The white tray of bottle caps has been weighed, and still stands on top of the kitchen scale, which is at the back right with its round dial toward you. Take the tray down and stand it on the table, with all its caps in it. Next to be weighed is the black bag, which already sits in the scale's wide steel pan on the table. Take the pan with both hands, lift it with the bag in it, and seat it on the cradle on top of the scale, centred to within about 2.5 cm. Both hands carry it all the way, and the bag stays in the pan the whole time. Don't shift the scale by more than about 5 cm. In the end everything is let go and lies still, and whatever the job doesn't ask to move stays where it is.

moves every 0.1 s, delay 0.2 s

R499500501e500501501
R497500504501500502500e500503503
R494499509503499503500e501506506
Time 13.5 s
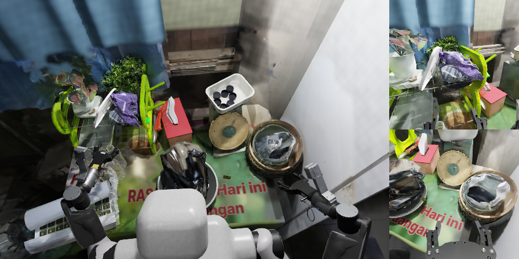C556 R583738346462559572590504544070e578730230 L394732387518524595598501481071e411762262

R492498514504499505500e501510509
R489497519505499507500e502513513
R486497524506499508500e502515516
R482495528506498509500e502517520
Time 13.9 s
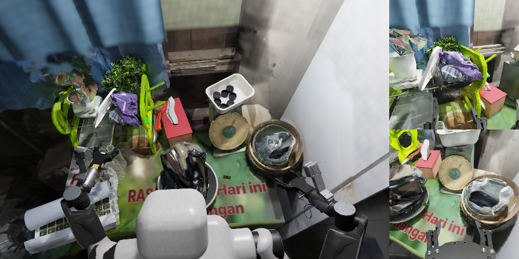C556 R580738351458553574589508545070e578734234 L394732387518524595598501481071e411762262

R478493531507497510500e503519524
R475490534508497511500e502519527
R471488536508496512500e502519530
R467486538507495512500e503519534
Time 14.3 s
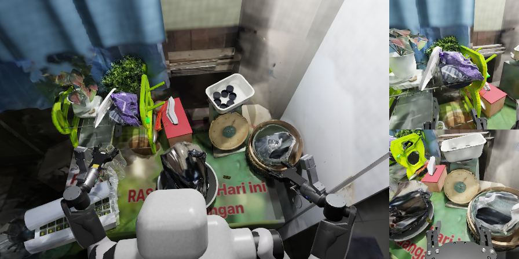C556 R571735363449539577586517549070e579741243 L394732387518524595598501481071e411762262

R464483540507494512500e503518538
R460479540507493512500e502516541
R455477540506493511500e502514544
R451475538505492510500e502511546
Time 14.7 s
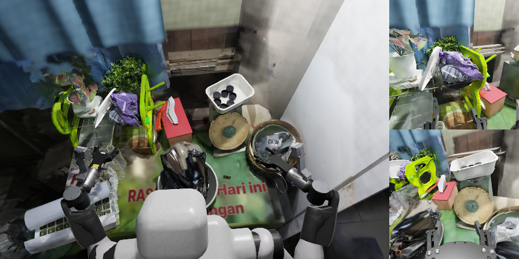C556 R556729378438522575578527557070e579747257 L394732387518524595598501481071e411762262

R447472536505491509500e502508548
R445471534504491508500e502504550
R442471531503490506500e503499551
R441472527502489503500e503494553
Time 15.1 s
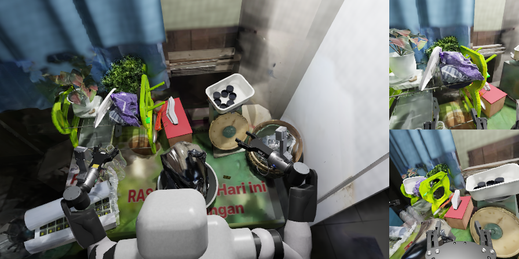C556 R534719392427509568566534566070e579751275 L394732387518524595598501481071e411762262

R440473523501490501500e503490552
R440474520501491499500e502486551
R441478516500491496500e502481550
R444482514500492494500e503477548
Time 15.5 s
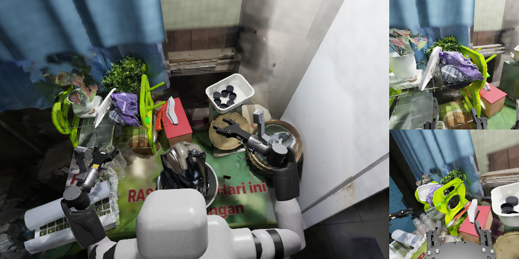C556 R512711400419506559557536574070e579748293 L394732387518524595598501481071e411762262

R449486512500493492500e503473544
R454491511499495490500e503469541
R461495510499497488500e503466538
R468499510500498486500e503464534
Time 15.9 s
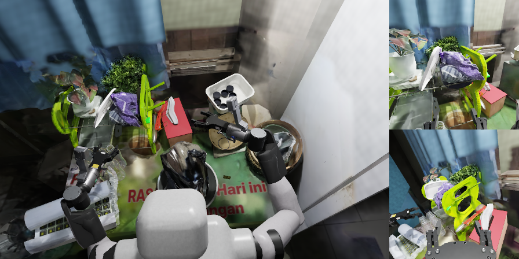C556 R487706405415516549552532579070e580738313 L394732387518524595598501481071e411762262

R476503512500500485500e504462530
R484505514500503485500e504461525
R493507516501504484500e504461521
R502507518501505484500e504460517
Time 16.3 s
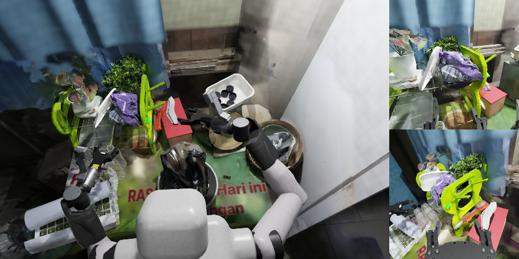C556 R476708409420533549558522579070e580723325 L394732387518524595598501481071e411762262

R510507520501507484500e504461513
R517505521502509484500e504462510
R523504521502509485500e504463506
R529501522502510486500e505465503
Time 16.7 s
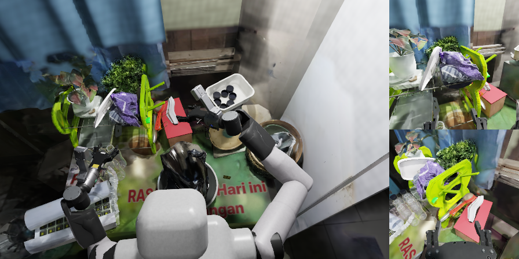C556 R479713417434549557568507573070e582708331 L394732387518524595598501481071e411762262

R534499522502511487500e504467501
R535497520503510488500e504470499
R536495519503510489500e504473498
R536493517502510490500e503475497
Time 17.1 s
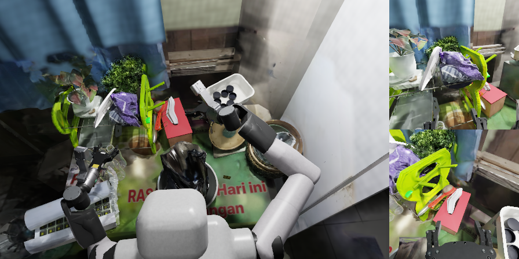C556 R491714425453558566578491562070e583695332 L394732387518524595598501481071e411762262

R535492514502509491500e503478497
R532492512502508493500e503482496
R528493510502507494500e502485496
R523493508502506495500e502488497
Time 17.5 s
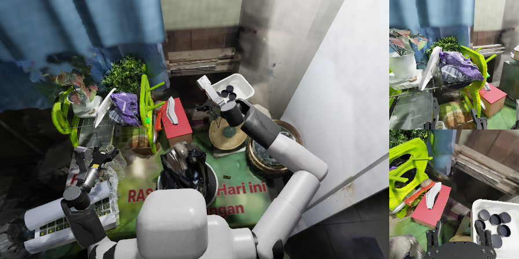C556 R502712431468561573583481553070e584688331 L394732387518524595598501481071e411762262

R517494505501505497500e501491498
R510496503500503498500e501495499
R505498502e500498499
R502499501
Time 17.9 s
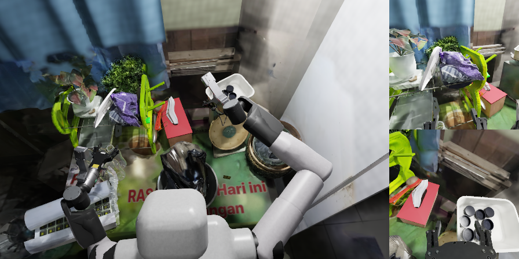C556 R511710434478561576585474546070e585683330 L394732387518524595598501481071e411762262

hold
hold
hold
R500504504501500500465
R501509508501499501465
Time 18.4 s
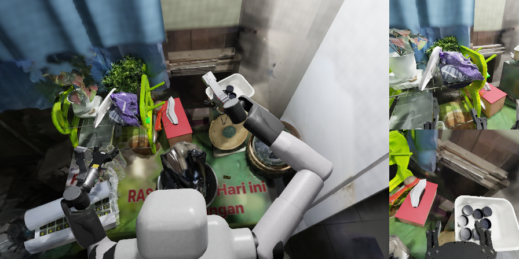C556 R511710434478561576585474546070e585683330 L394732387518524595598501481071e411762262

R500514508500499501477
R502514509499500501494
R500513509
R501512509500499501500
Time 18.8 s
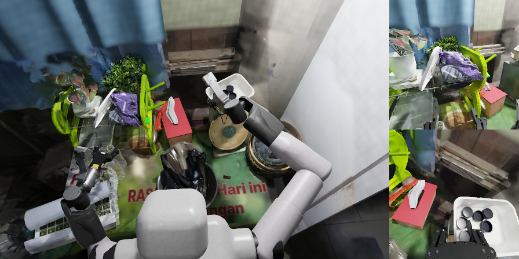C556 R511713437477560576585475546036e584684331 L394732387518524595598501481071e411762262

R500511507
R501508505
R499508503
R499509502
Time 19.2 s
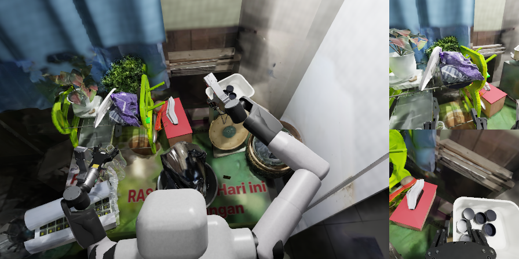C556 R512717440475560576585475547035e584685332 L394732387518524595598501481071e411762262

R500510502
R500509502
R499508502
R499508502
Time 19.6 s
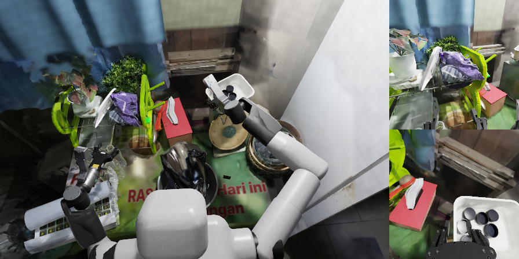C556 R512721442475560576585475547035e583686332 L394732387518524595598501481071e411762262

R499507501
R499506501
R499505501
R499505501
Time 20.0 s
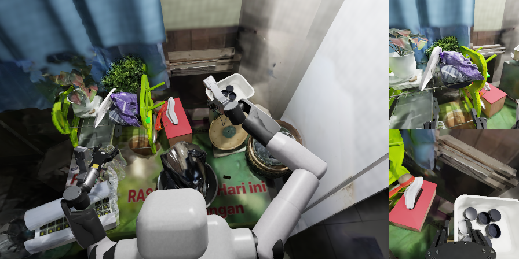C556 R511723442475560576585476547035e583687332 L394732387518524595598501481071e411762262

R500505501
R500505501
R500504501
R499504501
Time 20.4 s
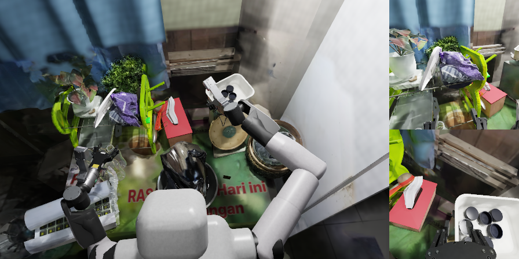C556 R511725443475560576585475547035e583688333 L394732387518524595598501481071e411762262

R499504501
R499504501
R499504501
R499504500501499500500
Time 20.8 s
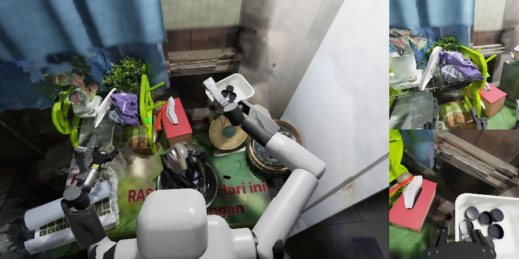C556 R511726443475560576585475547035e583688333 L394732387518524595598501481071e411762262

R499504500
R500505500
R500504501
R501503501
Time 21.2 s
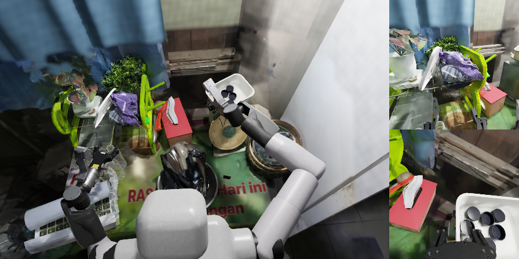C556 R511727443475559576584475548035e583689333 L394732387518524595598501481071e411762262

hold
hold
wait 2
R499501500500500501465
R499500500500500501465
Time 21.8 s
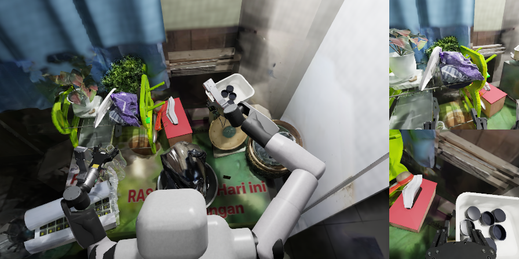C556 R511728444475559576584475547035e583689333 L394732387518524595598501481071e411762262

R500500499499500500479
hold
hold
hold
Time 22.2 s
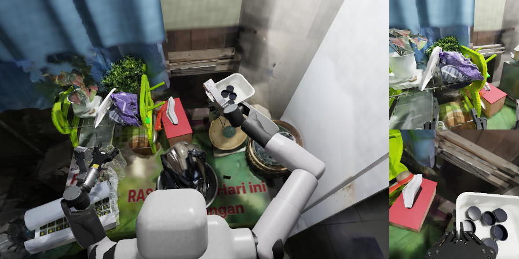C556 R511728443475560576584476548003e582689333 L394732387518524595598501481071e411762262

R499493498499500500498
R499488497497500499498
R500484497496500499498
R501482497496500499498
R501482498496500499498
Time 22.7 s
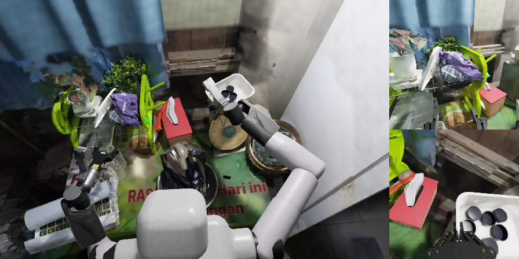C556 R511726442475563574584477549003e582687333 L394732387518524595598501481071e411762262

R500482498496500499498
R501483497496501499498
R501486498497501499498
R501491500
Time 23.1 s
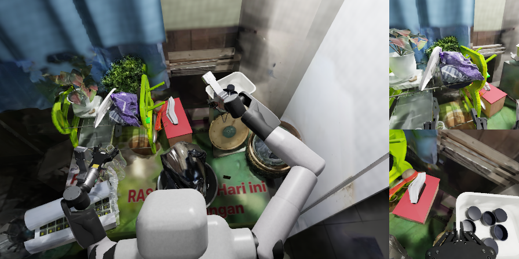C556 R511719440476569568584479550003e580683334 L394732387518524595598501481071e411762262

R500496501e500492499
R501499500e500494498
R502499501
hold
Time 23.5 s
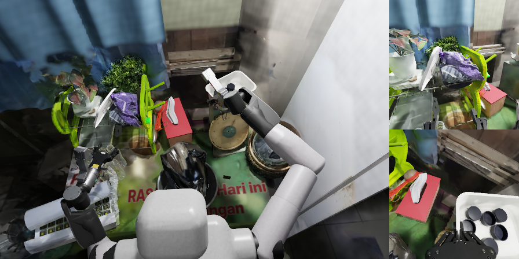C556 R511717440477570568584479550003e579681334 L394732387518524595598501481071e411762262

hold
hold
hold
R502500499e502500498
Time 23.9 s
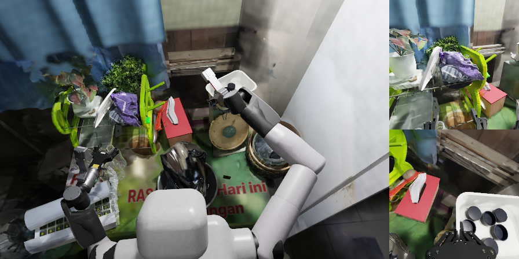C556 R511717440477570568584479550003e580680334 L394732387518524595598501481071e411762262

R504498497501498501498e506499495
R507495495502496501498e512499490
R512492492503496501498e516498486
R514490488504494502498e520498481
R516490483504493502498e524499476
R518491478504492502498e525500471
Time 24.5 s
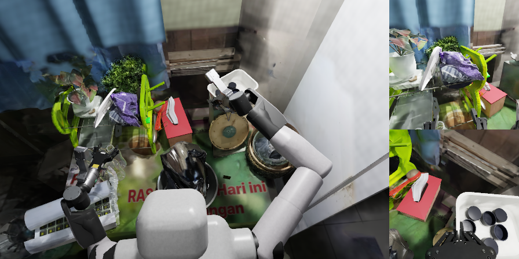C556 R515714437470567568580479556003e585680329 L394732387518524595598501481071e411762262

R516492471504489502498e527502467
R517495465503488501498e527504463
R515498458502487501498e525506460
R512501452502485501498e524509457
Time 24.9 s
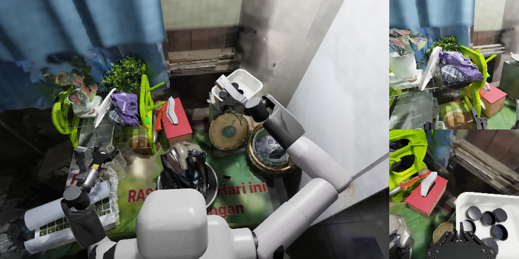C556 R521712426458563566571478567003e596681316 L394732387518524595598501481071e411762262

R510505446502484500498e521512455
R508509441500484499498e518515454
R505512437499484499498e514518454
R502514435499483499498e511520454
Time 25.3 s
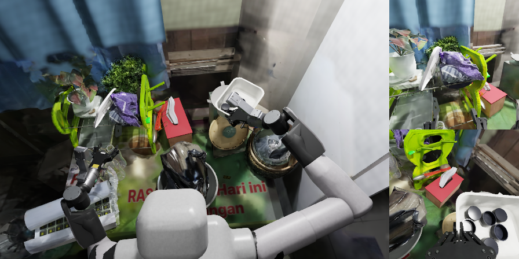C556 R525714403443562554552477582003e605685300 L394732387518524595598501481071e411762262

R500517434499483499498e507522456
R499517436499484498498e504522458
R499519439498485498498e501523463
R497517443498486498498e498523467
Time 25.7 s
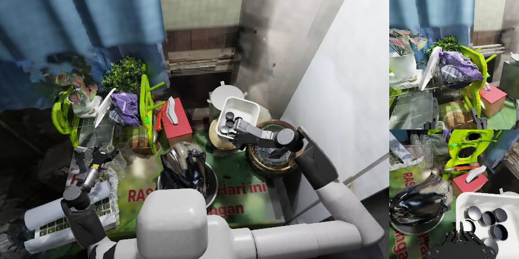C556 R526721376434565537529477593003e609693283 L394732387518524595598501481071e411762262

R497513450499488498498e497522472
R497512457499489498498e496519476
R497510466499491498498e496515482
R497508476500494499498e496511487
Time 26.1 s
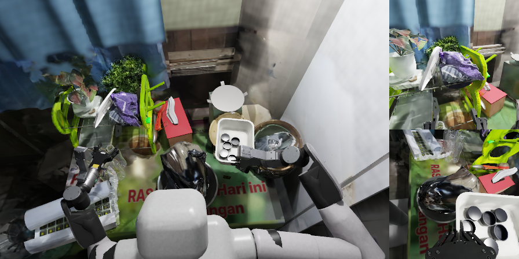C556 R527728357431569524512479597003e609701272 L394732387518524595598501481071e411762262

R498504486500496500498e497507491
R499502494e499503496
hold
hold
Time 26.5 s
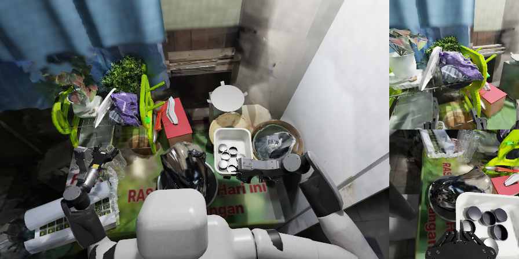C556 R526731348431570517504479598003e608705267 L394732387518524595598501481071e411762262

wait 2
R501503500e500500498
R504511504501501499498e500499497
R509524508501501498498e500496496
R513537509501500498498e500493495
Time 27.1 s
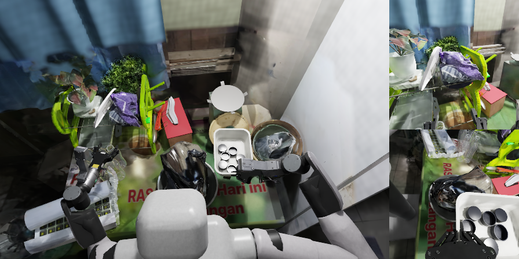C556 R527732349431570518503478598003e608704267 L394732387518524595598501481071e411762262

R516548506501500498498e500491493
R518556499e500489493
R519562491498499499498e500487493
R519565481498497498498e500486495
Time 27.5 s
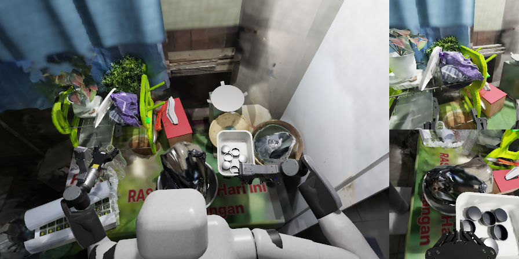C556 R532746353433571521502473596003e608702265 L394732387518524595598501481071e411762262

R517564470497496499498e500486495
R514559461496496501498e500486496
R512552456495496501498e500486497
R510543453494495502498e500487499
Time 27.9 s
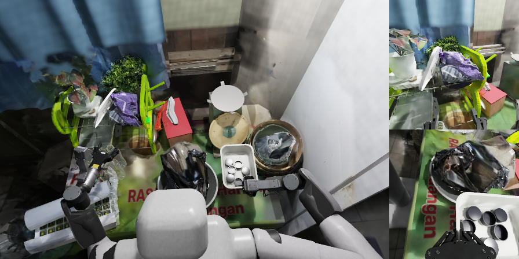C556 R540773344432571517496473596003e608696262 L394732387518524595598501481071e411762262

R508533457495496503498e500490499
R506524465496497502498e500492500
R503514477497499501498e500495500
R501506490e500497500
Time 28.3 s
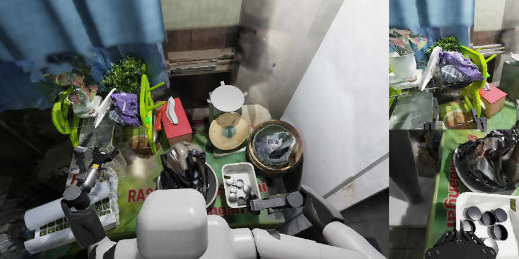C556 R543787328429570509490477597003e608692261 L394732387518524595598501481071e411762262

R501501497
hold
hold
hold
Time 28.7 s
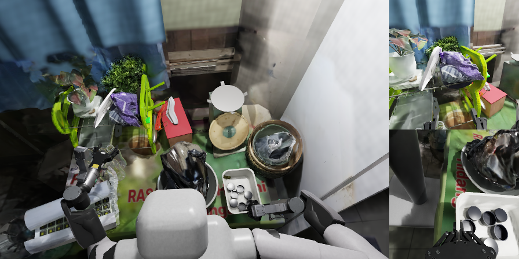C556 R544789325429570508491479597003e608691261 L394732387518524595598501481071e411762262

hold
R505503499500502500498
R510506498500504500498
R513509497499505500498
R513509497499505500498
R513508497500505500498
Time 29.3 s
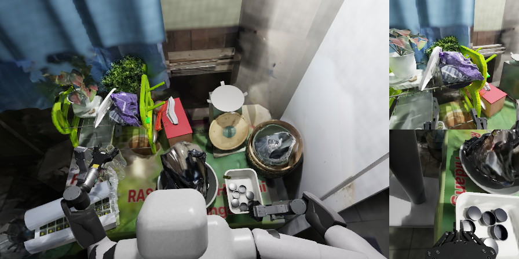C556 R546790325429570511494479598003e608691260 L394732387518524595598501481071e411762262

R512508497500505500498
R511507497500505500498e501493503
R509506497500504500498e501492505
R508507495499503499498
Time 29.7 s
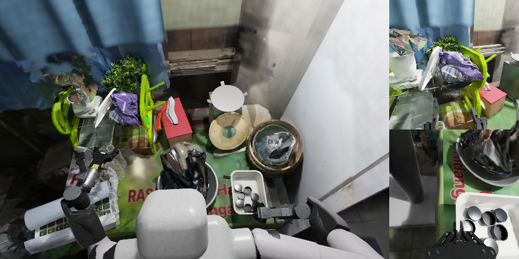C556 R552793325430569517502478598003e608690259 L394732387518524595598501481071e411762262

R505505498
R504505499499502500498
R503507499
R502507499500501500498
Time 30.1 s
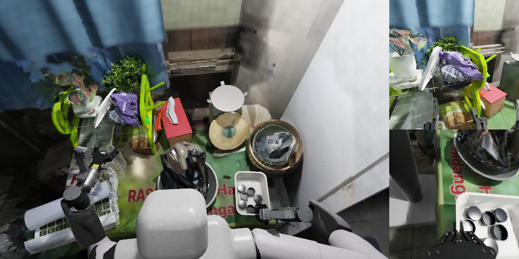C556 R554794324431570519505479598003e608688260 L394732387518524595598501481071e411762262

R502506499500501500498
R502506499e502496509
R502506499500502500498e502496510
R501506497
